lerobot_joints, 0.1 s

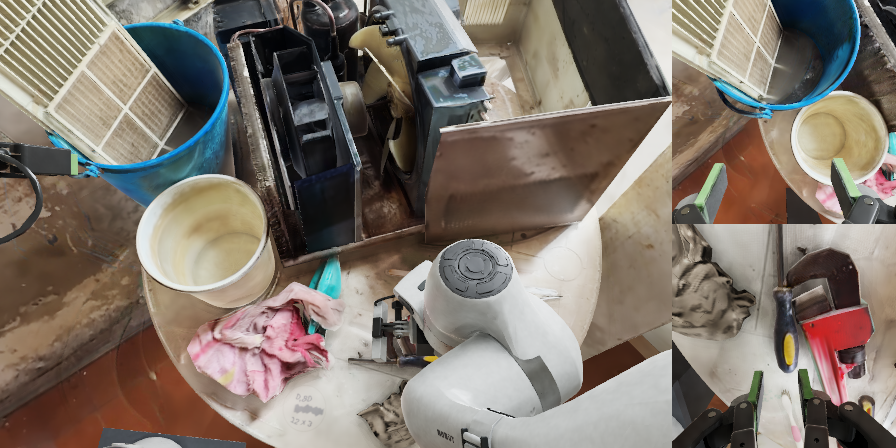R joints 36 -13 -1 -172 -1 152 -55, 229 -148 68, -9 -8 -99, 99 5 -10, 35. L joints 6 -62 6 -160 1 127 11, 352 368 400, 48 1 -88, 2 -100 0, 91. Camera 100 -28 844, 41 9 -91, 10 -99 -6
{"right_j1.pos": 36.1, "right_j2.pos": -13.3, "right_j3.pos": -1.2, "right_j4.pos": -172.3, "right_j5.pos": -1.1, "right_j6.pos": 151.9, "right_j7.pos": -55.5, "right_grip.pos": 38, "left_j1.pos": 5.9, "left_j2.pos": -62.0, "left_j3.pos": 6.2, "left_j4.pos": -160.5, "left_j5.pos": 1.2, "left_j6.pos": 127.3, "left_j7.pos": 10.7, "left_grip.pos": 100}

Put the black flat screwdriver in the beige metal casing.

{"right_j1.pos": 37.0, "right_j2.pos": -12.0, "right_j3.pos": -2.2, "right_j4.pos": -171.6, "right_j5.pos": 0.2, "right_j6.pos": 152.9, "right_j7.pos": -57.2, "right_grip.pos": 38, "left_j1.pos": 5.9, "left_j2.pos": -62.0, "left_j3.pos": 6.2, "left_j4.pos": -160.5, "left_j5.pos": 1.2, "left_j6.pos": 127.3, "left_j7.pos": 10.7, "left_grip.pos": 100}
